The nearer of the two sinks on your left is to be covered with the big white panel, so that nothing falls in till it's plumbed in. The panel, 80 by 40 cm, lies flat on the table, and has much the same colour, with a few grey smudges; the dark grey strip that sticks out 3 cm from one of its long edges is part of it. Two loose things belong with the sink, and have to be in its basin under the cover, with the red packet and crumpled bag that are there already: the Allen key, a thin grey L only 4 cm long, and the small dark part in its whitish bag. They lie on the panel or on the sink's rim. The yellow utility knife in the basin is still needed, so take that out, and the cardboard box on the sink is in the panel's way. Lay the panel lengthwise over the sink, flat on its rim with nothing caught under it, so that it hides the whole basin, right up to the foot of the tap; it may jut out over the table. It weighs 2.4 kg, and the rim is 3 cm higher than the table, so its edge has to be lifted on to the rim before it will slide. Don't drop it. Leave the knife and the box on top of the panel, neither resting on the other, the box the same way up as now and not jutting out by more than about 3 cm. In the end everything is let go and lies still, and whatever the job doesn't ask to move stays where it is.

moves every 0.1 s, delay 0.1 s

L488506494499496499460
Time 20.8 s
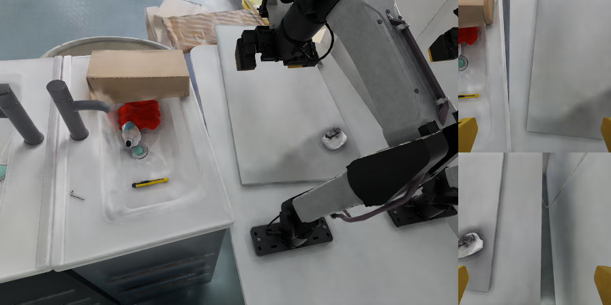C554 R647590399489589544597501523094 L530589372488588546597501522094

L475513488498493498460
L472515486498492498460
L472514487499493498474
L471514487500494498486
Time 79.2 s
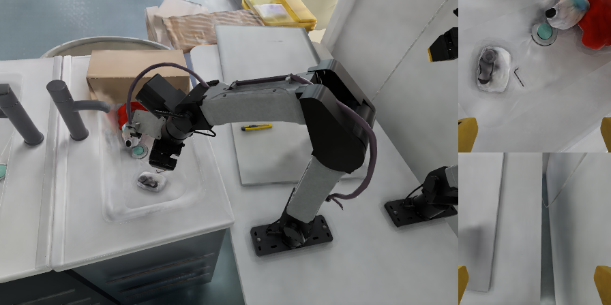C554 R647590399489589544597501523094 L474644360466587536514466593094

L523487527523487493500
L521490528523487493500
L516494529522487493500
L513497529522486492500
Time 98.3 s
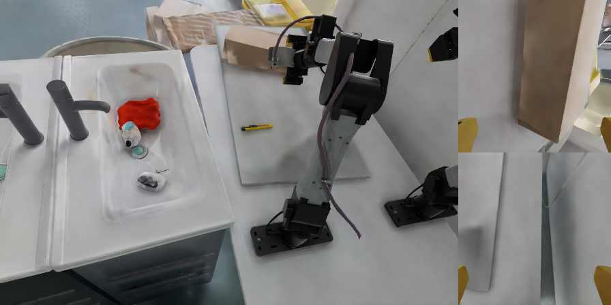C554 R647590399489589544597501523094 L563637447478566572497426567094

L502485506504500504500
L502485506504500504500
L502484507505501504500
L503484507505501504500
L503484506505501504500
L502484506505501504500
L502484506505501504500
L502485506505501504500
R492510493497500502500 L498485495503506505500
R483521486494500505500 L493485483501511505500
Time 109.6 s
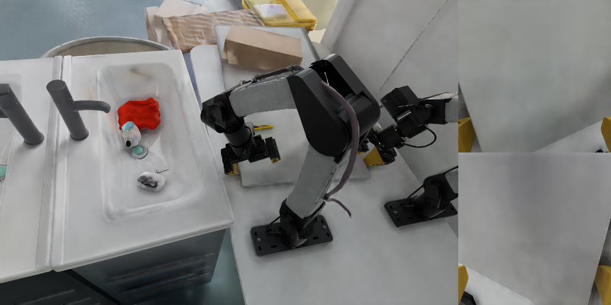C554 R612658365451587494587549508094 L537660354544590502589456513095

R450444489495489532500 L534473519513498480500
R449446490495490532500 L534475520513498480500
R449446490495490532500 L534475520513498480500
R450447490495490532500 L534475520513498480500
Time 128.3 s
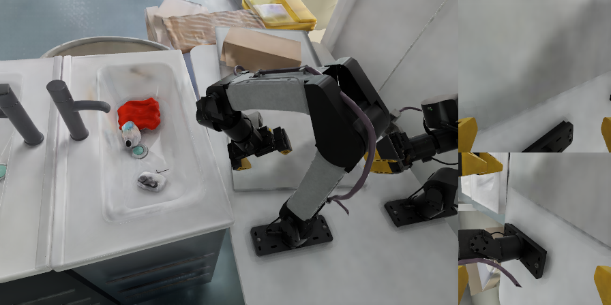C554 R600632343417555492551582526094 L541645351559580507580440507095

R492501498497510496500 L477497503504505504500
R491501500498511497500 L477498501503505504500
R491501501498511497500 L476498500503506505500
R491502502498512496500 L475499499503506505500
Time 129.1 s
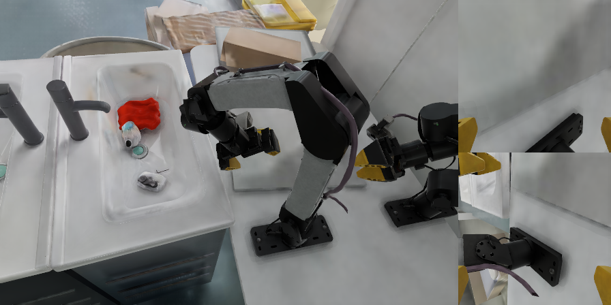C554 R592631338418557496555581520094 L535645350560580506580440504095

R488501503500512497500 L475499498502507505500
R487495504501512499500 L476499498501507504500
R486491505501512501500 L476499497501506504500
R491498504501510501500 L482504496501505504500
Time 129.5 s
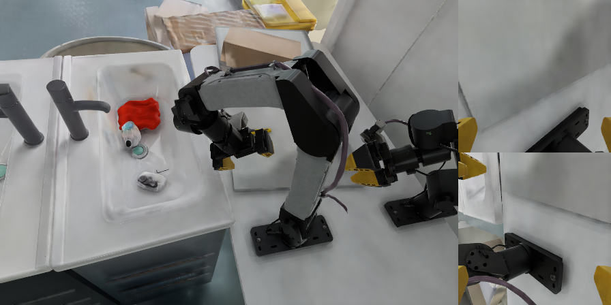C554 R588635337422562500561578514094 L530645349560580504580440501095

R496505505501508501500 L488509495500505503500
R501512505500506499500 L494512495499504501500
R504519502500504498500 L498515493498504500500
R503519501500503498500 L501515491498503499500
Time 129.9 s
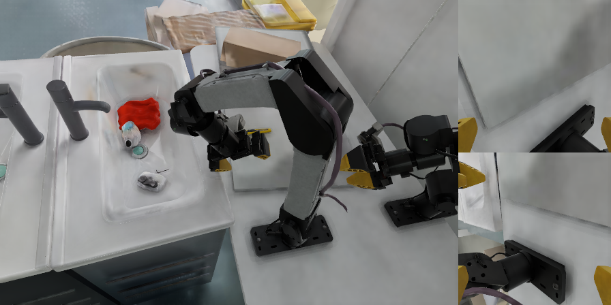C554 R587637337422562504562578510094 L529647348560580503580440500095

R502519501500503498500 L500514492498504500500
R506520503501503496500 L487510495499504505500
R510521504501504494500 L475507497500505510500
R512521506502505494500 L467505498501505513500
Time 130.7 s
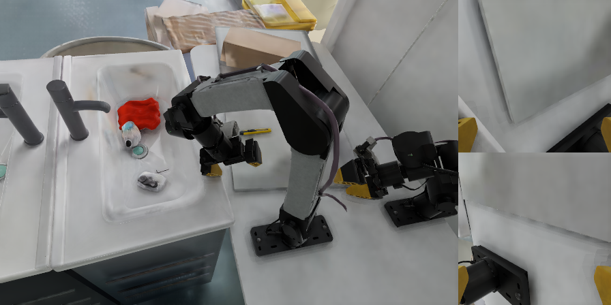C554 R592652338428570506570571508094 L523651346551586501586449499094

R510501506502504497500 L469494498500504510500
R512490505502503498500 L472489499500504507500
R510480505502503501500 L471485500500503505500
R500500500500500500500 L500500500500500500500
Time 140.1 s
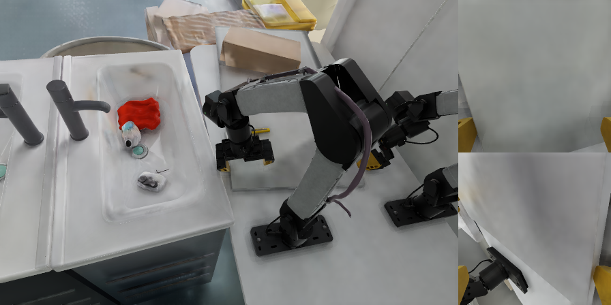C554 R607654364426564479567573487093 L531660354527596502596472508094

R508520468492498495500 L496507497
R508521468491498493500 L500508494499500498500
R508523468490498492500 L503510492498500497500
R506521471491498492500 L504510491498501498500
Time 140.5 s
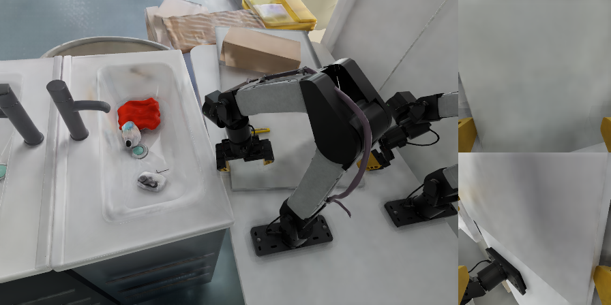C554 R608654364425564481566574489093 L531660354528596502596472508094

R505520474491498493500 L505510491498501498500
R505520474491498494500 L505510491497501498500
R505517476492499495500 L504510491497501498500
R504515479492499496500 L504510491497501498500
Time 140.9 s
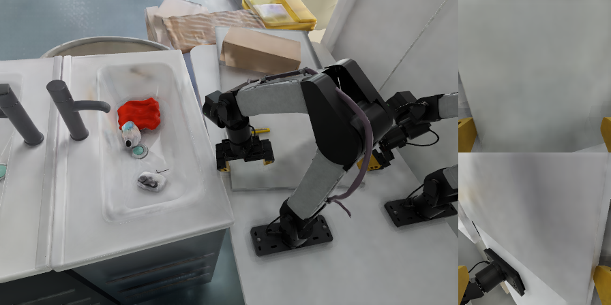C554 R607654364426565481567573489093 L531660354527596503596473508094

R503513480493499497500 L503509491497501499500
R502511482493499497500 L503509491497501499500
R502512482493499497500 L503509491497501499500
R502512482493499497500 L503509491497501499500
R503512482493499497500 L503509491497501499500
R503512482493499497500 L503509491497501499500
R502511482493499497500 L503509491497501499500
R502512482493499497500 L503509491497501499500
R503512482493499497500 L503509491497501498500
R503512482493499497500 L503509491497501498500
R502512482493499497500 L503509491497501498500
R502512482493499497500 L503509491497501498500
R503512482493499497500 L503509491497501498500
R503512482493499497500 L503509491497501498500
R502512482493499497500 L503509491497501498500
R500500500500500500500 L500500500500500500500
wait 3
R504500496500499497500 L507504498498501500500
R508500493500498494500 L514508496496502501500
R511506488500497490500 L520510492496502498500
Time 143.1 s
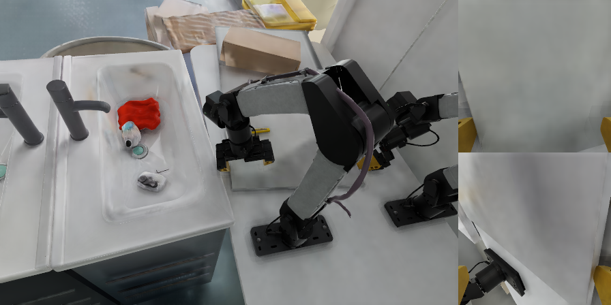C554 R608654363427565480568573488093 L531661354526597503596474508094

R511512485501497487500 L525510490497501494500
R510516483500497487500 L526508490498500492500
R510520480497498488500 L528509488497500491500
R510518482496500491500 L528509488496501490500
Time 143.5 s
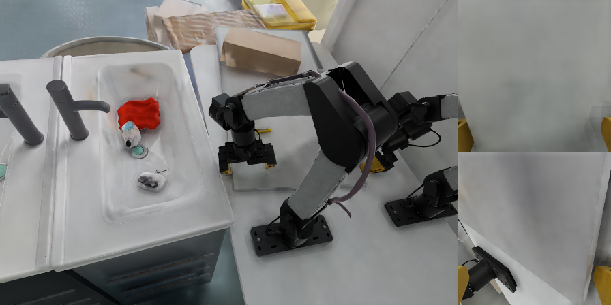C554 R609655360433571479573567491093 L532663353523597502597477508094

R509516484496500492500 L526508489496501489500
R508517483496500492500 L526509488496500489500
R506516485496500492500 L522508490496500491500
R504514487497500493500 L519507491497500492500
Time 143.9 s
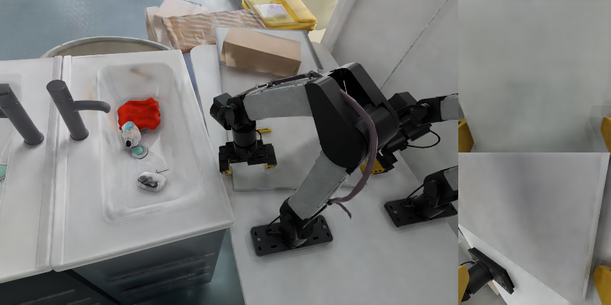C554 R609656360434572479575566492093 L532663353522598502597478507094

R505514487497500493500 L518507491497500492500
R505512489497500494500 L516506493497500493500
R505510490498500495500 L514505494498501494500
R505509492498500495500 L512504495498501495500
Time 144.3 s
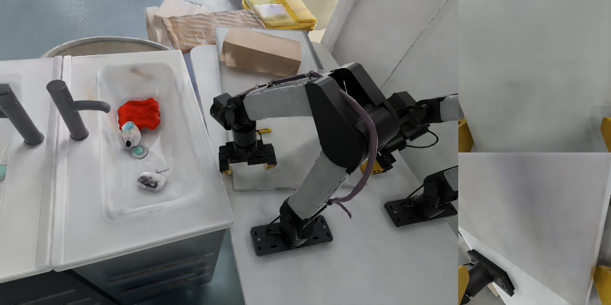C554 R608656360435573479576565492093 L532663353522598502597478507094

R504508494499499496500 L510503496498501496500
R502506495500499496500 L508502498499501497500
R502506495500499496500 L508502498499501497500
R503506495500499496500 L508502498499500497500
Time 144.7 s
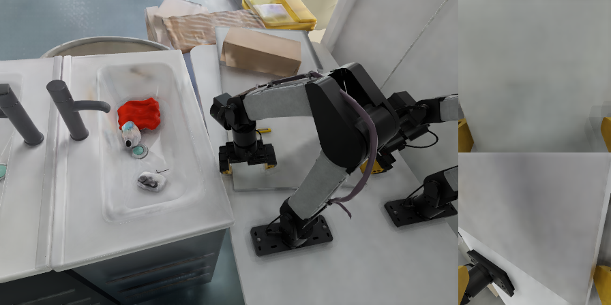C554 R608656360435573480576565491093 L532663353522598502597478507094

R503506495500500497500 L508502498499501497500
R503506495500500497500 L508502498499501497500
R503506495500500497500 L508502498499501497500
R503506495500499497500 L508502498499501497500
R503506495 L508502498499501497500
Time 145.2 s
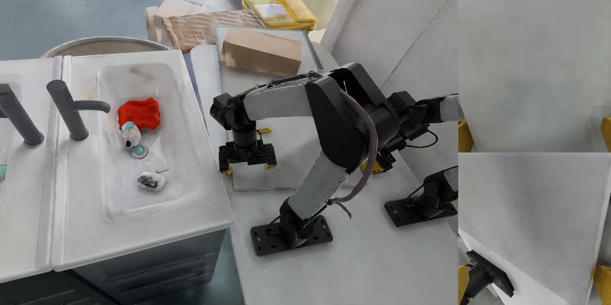C554 R608656360436574480576564492094 L532663353522598502597478508094

R503506495 L508502498499501497500
R503506495 L508502498499501497500
R503506495 L508502498499501497500
R503506495 L508502498499501497500
R503506495 L508502498499501497500
R503506495 L508502498499501497500
R503506495 L508502498499501497500
R498501496499499501500 L512502499499500494500
R493495497499498504500 L516502500500500492500
R485486495498497511500 L528500501502500486500
R477477494497496517500 L539498503504500480500
R471467493496494524500 L550495505505499474500
R464458491495493530500 L560492506507499469500
R465457486496493531500 L556487511509500471500
R466457482498492531500 L551480516511500473500
R467453480499492532500 L549476519512500474500
R467450478499492533500 L546472522514500475500
R467446478499491534500 L546470522514500475500
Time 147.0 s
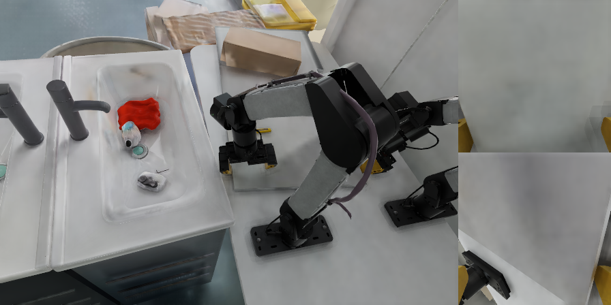C554 R608656360436575483576564496094 L532663353522598501597478508095

R467445478499491535500 L545469522515500476500
R467444478499490535500 L544468522515500476500
R466444477500489536500 L543468522515500476500
R467444476501489536500 L542467522515500476500
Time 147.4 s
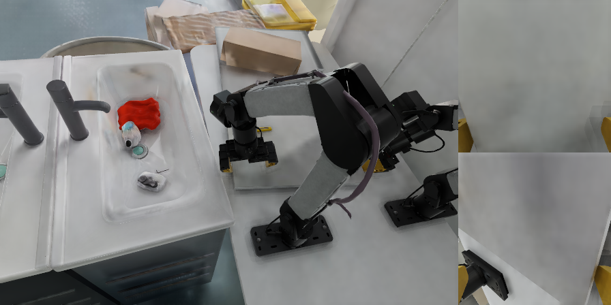C554 R608653359434575488575566501094 L532661353523597501597477508095

R467444475501488536500 L542467522515501477500
R468445474501487536500 L542467522516501477500
R468446473501486535500 L541467522516501477500
R469446471501485534500 L541467521516501477500
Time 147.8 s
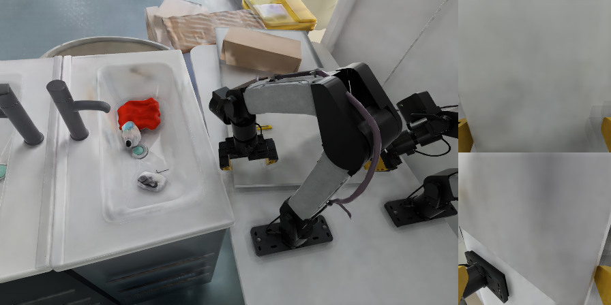C554 R608650358431572496572569507094 L532658354523597501597477509095

R470447470501484534500 L541466521516501478500
R470448470501483533500 L541466521515502478500
R470448469501482532500 L540466520515502478500
R470449468501482531500 L538466520515502478500
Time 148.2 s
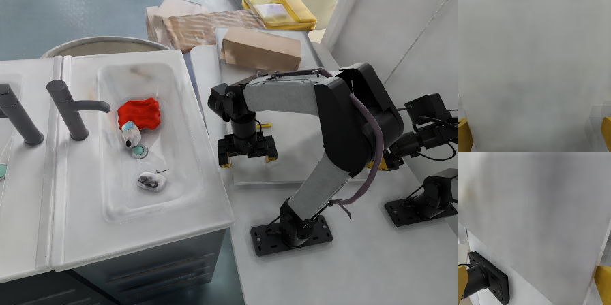C554 R607646357428569503569571513094 L531656354523597501597477509095

R471451468501481530500 L539467519514502478500
R472452467501481530500 L538468519514502478500
R473453466501480529500 L538469519514502478500
R471457466500481527500 L536475518512502477500
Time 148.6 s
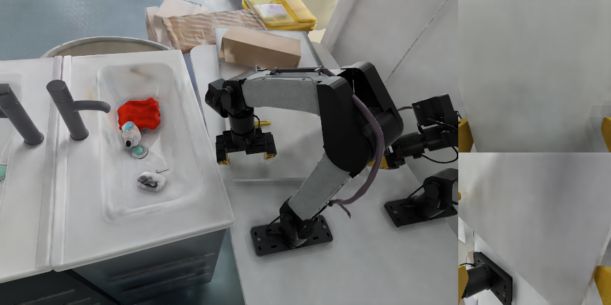C554 R606643356425565508565573519094 L529653355523597501597477508095

R468460466497481524500 L535481517510503476500
R467462467495482522500 L533484517509503476500
R467463467495483521500 L533484516509503476500
R467461468495483522500 L533484516510503477500
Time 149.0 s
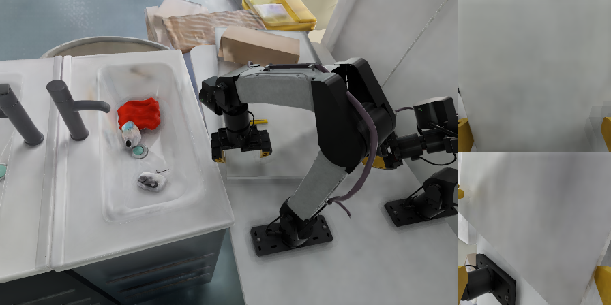C554 R603642355424564510564574522094 L526652355523597500597477506095

R467460469495484522500 L533484516510503478500
R467461470494484521500 L533484516510503478500
R466462471494485520500 L532484516510503478500
R466464472493485518500 L532484516510503478500
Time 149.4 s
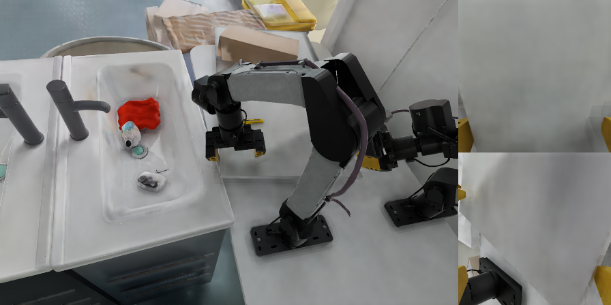C554 R599642354423563512564574520094 L522652356523597500597477504095

R466466473493486517500 L533484516510503478500
R467465474494487517500 L533484516509503478500
R466463475495487518500 L533483516509503478500
R466461476495488518500 L533483516509504478500
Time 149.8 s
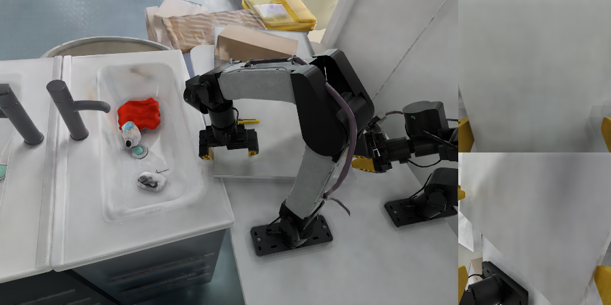C554 R595643354424563512565574517094 L518653356523597499597477502095

R466461476495488519500 L533484516509504479500
R468463478494489517500 L543493507507502477500
R471466480493489514500 L553502498505501474500
R471468482492489513500 L558506494503501473500
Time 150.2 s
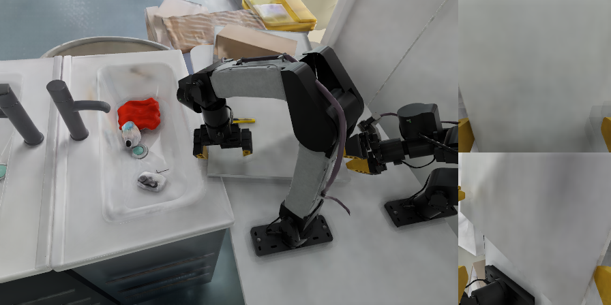C554 R592643353425564513566574514094 L515653357523597498597477500095

R469466483492489513500 L559507492502500473500
R470466479491489513500 L557503489504500475500
R470465476490490513500 L554498486505500476500
R470466473489490514500 L553498482503500476500
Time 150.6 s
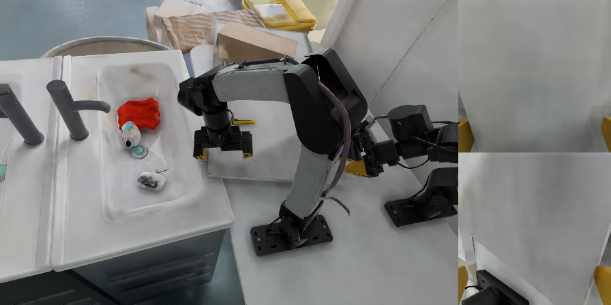C554 R592648353429570512571570509094 L515654356522598501598478498095

R469466472488490514500 L551498480501500477500
R468465473488490515500 L549498481501500477500
R467465474488491515500 L548498480501500478500
R466466475488491515500 L547498480500500479500
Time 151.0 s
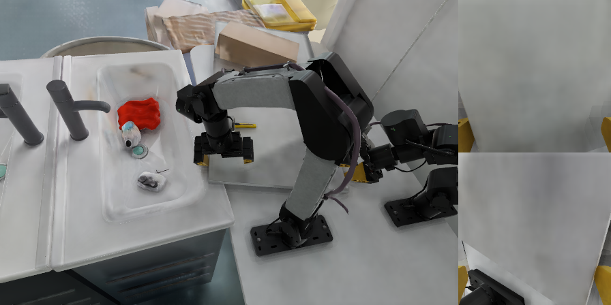C554 R592651350434574509575566504094 L516655352523597502597477498095

R467468475487492514500 L547499479500500479500
R475475478488493512500 L535499484499500483500
R482481481490494511500 L524499489498501487500
R488487483491495509500 L515499492498501491500
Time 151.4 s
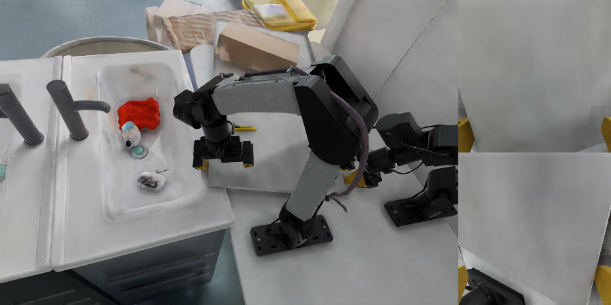C554 R591653347436577505577564499094 L516654349523597503597477498095

R492492483491496507500 L508499492497501494500
R494494483491496506500 L506499493497501495500
R497498484492496505500 L501498493496501497500
R499501484492496503500 L497498493496501499500
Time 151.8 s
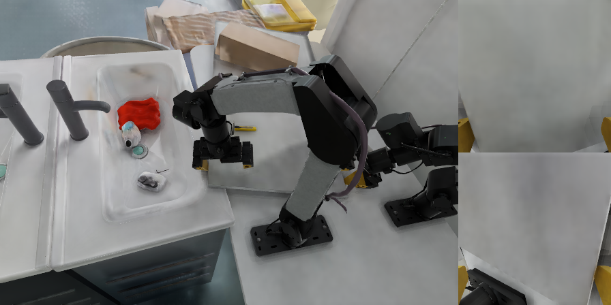C554 R591653347436577505577564497094 L515654348524597502597476497095

R501504485492497502500 L494498493496501501500
R503505488494498501500 L492496494497501503500
R505507492496499499500 L490496496498501503500
R508502494 L487492497499501503500
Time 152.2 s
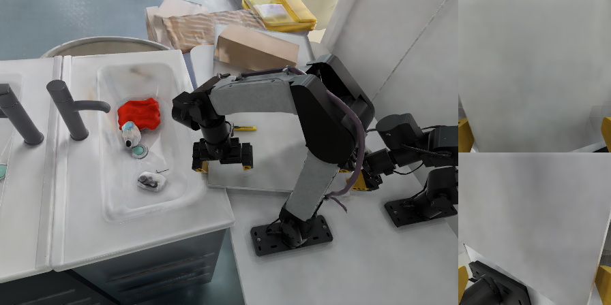C554 R591653345435576500576565496094 L515654347525597500597475497095

R510497495 L484488498499501503500
R508497497 L484488500500501504500
R503497500 L485490503501502505500
R502500502 L487492502501502504500
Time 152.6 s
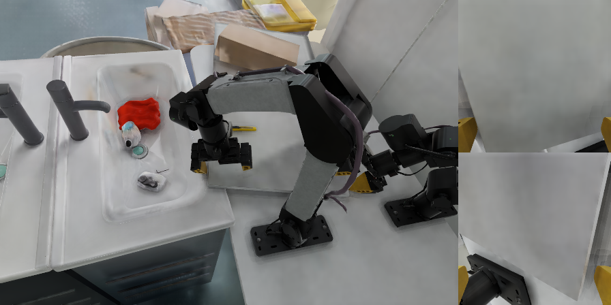C554 R593653343435576497576565496094 L515653346526597498597474499095

R502500502 L488492502501502504500
R502500502 L488492503501502504500
R502500503 L488493503501502504500
R503500503 L488493502501502504500
R503500503 L488493502501502504500
R502500503 L488493503501502504500
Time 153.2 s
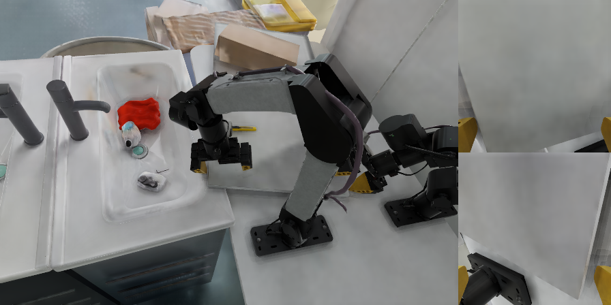C554 R593653342435576496576565495094 L515653346526597498597474499095

R502500503 L488493502501502504500
R502500503 L488493502501502504500
R502500503 L488493502501502504500
R502500503 L488493503501502504500
R510490508505497500500 L486477502501502504500
R518480513510492500500 L487463501501501504500
R514473520513488503500 L489455506505499506500
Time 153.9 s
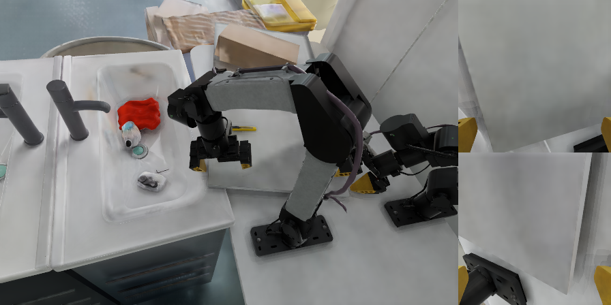C554 R596653343438578496578562495094 L514650345527596497596473499095

R506471524516484506500 L493453510509497509500
R506477523515482504500 L497449512511496511500
R504485514512484503500 L498460512510496509500
R501489520512483503500 L503461516513494509500
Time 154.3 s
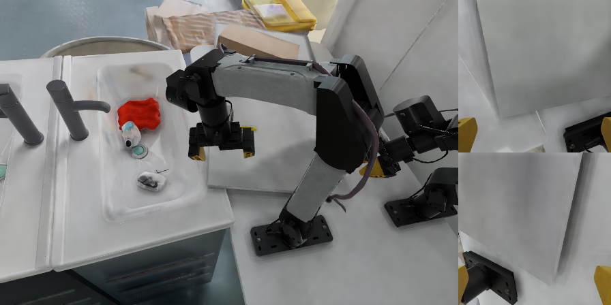C554 R601646351437578500577563509094 L513638346522598501598478499095

R502493527513483503500 L509460519514492509500
R502493531513483503500 L512456521516492509500
R503494532514481503500 L514452523518491510500
R502493534516480503500 L515452523518490509500
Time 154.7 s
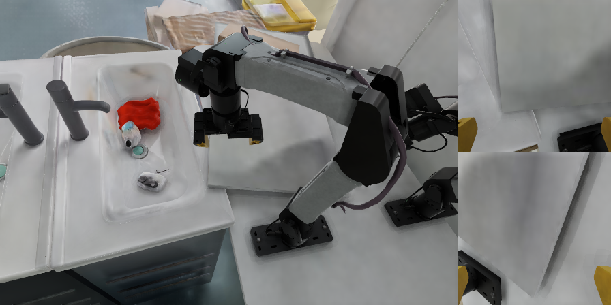C554 R603646359437578499576561524094 L515628350513598513599487504095

R502493533515481503500 L516455521517491508500
R502494533515480503500 L516453521517490508500
R502495536516481503500 L517453521517490508500
R502496534515482503500 L516454520517490508500
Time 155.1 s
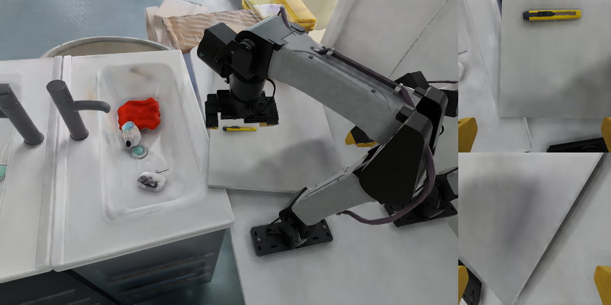C554 R605645371437578499570558542094 L520616355503596527599494510095

R503497536515482503500 L514455518517490508500
R503498539516481502500 L513455518517490508500
R502498534514483502500 L510461514514491507500
R502499534514483502500 L505472508510493505500
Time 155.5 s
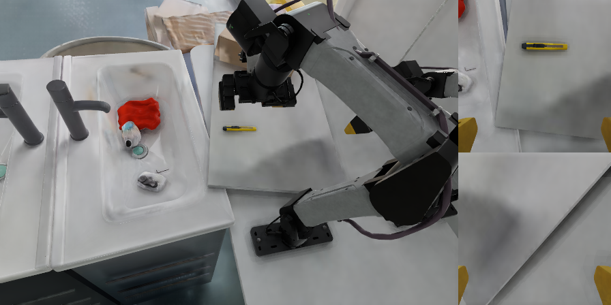C554 R606645383437577500562551560094 L525606361495591540599499516095

R503500537515482503500 L500481503506494504500
R502501534513485503500 L499486502504496504500
R502502534513484502500 L499486502504498504500
R502502537514483502500 L499486502504499504500
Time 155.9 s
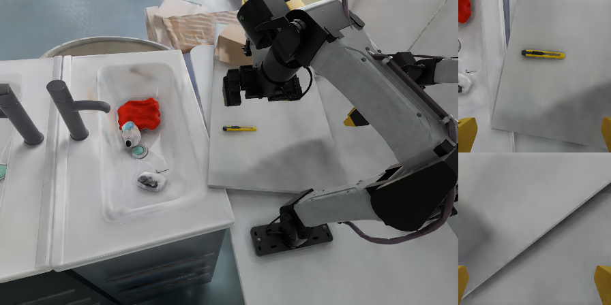C554 R608646395436577500551542574094 L526603362492590542598498521094

R502502534512485502500 L499486502505499504500
R502504534513485502500 L499486502504500504500
R501505537513484503500 L499486502504500504500
R501505533512486503500 L499486502504500504500
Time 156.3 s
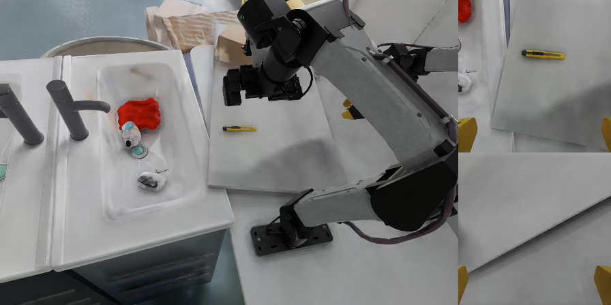C554 R609647406436577500540532586094 L526603362492590543598498522094

R502507534512485502500 L499487502504500504500
R501507536513484502500 L499488502504500504500
R501507534512486502500 L500490501503500504500
R502508534512485502500 L500491501503500503500
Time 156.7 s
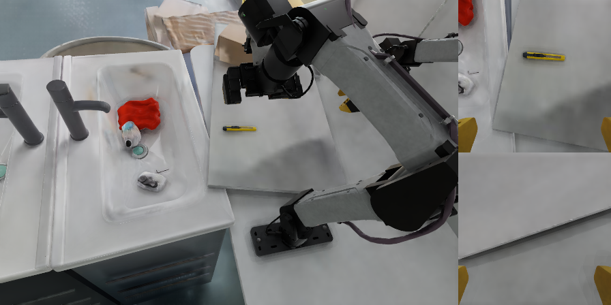C554 R609649417436577501528522593094 L526602362491590543598499522094

R502508536512485502500 L500491501503500503500
R502508534511486503500 L500491501503500503500
R500512527509488503500 L500491501503500503500
R498514521508490503500 L500491501503500503500
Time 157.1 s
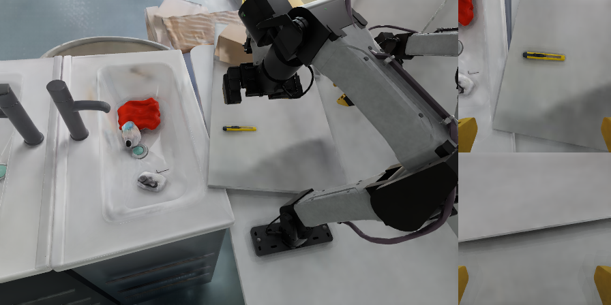C554 R610652430436577502513509599094 L526602362491590543598499522094

R497515517506491502500 L500491500503500503500
R497514513504493502500 L500493500502499503500
R498509509503495502500 L499497500
R497509504501497502500
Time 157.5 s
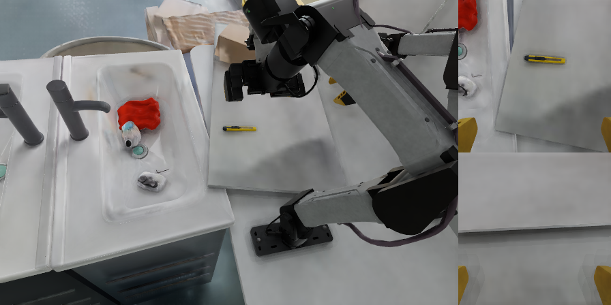C554 R610656436435576501505502600094 L526600362489588545598501522094

R496510501
R495512501
R495513499
R495515497497500502500
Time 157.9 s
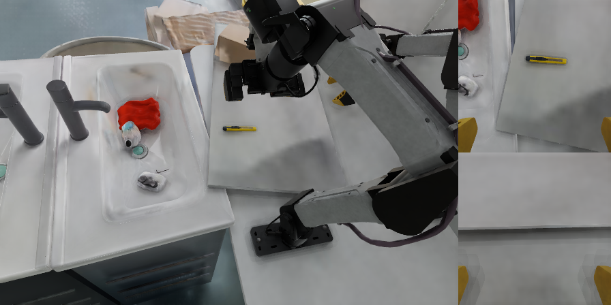C554 R609657437435576502503499600094 L526600362488588545597501522094

R495516496497500502500
R496516494496500502500
R497515492495500502500
R497514490494500501500
